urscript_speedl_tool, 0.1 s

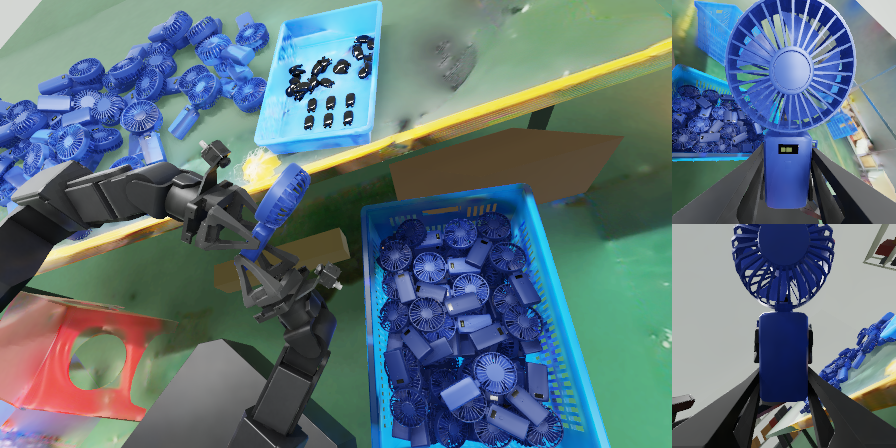R -262 439 194, -40 -70 60, 9 62 78, 47. L -235 413 211, 83 39 -39, -7 -63 -77, 47. Camera 561, -25 86 44, 96 28 0

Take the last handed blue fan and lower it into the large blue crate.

speedl(in_tool([0.021, -0.001, -0.010, 0.02, 0.11, 0.07]), a=5) # right
rq_move(250) # right
speedl(in_tool([0.013, -0.014, -0.004, 0.02, 0.03, 0.00]), a=5) # left
rq_move(245) # left
